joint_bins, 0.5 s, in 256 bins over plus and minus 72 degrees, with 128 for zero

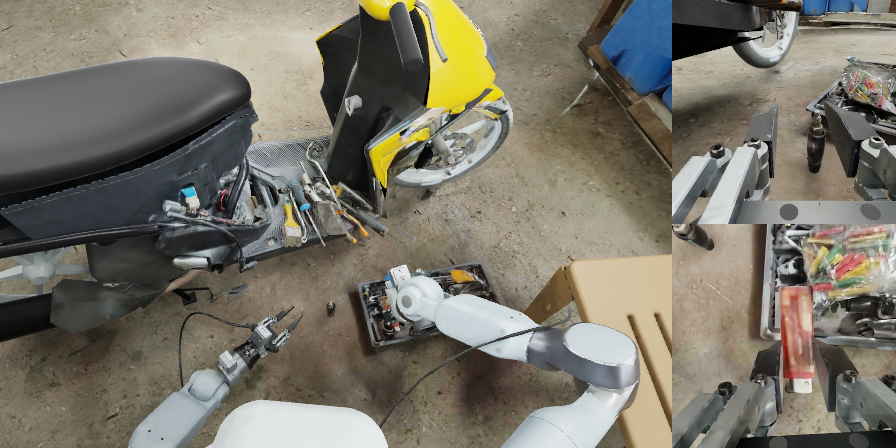R joints 15 47 -83 96 119 -38 36, 458 -163 199, 15 7 -99, 42 -91 0, 22. L joints 67 -59 4 -69 -26 -35 18, 455 102 169, 76 -64 -9, -64 -77 -1, 34. Camera 50 -22 1434, 48 3 -88, 10 -100 2

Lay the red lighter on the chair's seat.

190 122 73 132 116 124 78 0 128 128 128 128 128 128 128 86
